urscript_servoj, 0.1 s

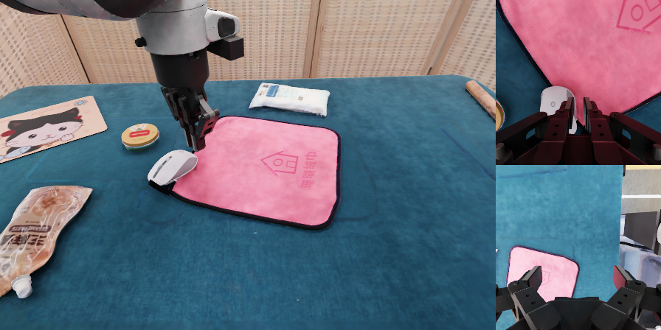R joints 1 -41 1 -152 1 113 46, 340 -238 329, 3 1 -100, -100 0 -3, 85. L joints -4 15 -13 -138 7 152 -22, 474 95 81, 0 0 -100, -72 -69 0, 13. Camera 108 -9 353, 74 3 -67, 2 -100 -2
servoj([0.0111, -0.7115, 0.0198, -2.6576, 0.0187, 1.9766, 0.8019]) # right
rq_move(0) # right
servoj([-0.0714, 0.2584, -0.2308, -2.4047, 0.1230, 2.6569, -0.3823]) # left
rq_move(215) # left

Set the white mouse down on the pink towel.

servoj([-0.0388, 0.2358, -0.2118, -2.4293, 0.0970, 2.6518, -0.3703]) # left
rq_move(92) # left
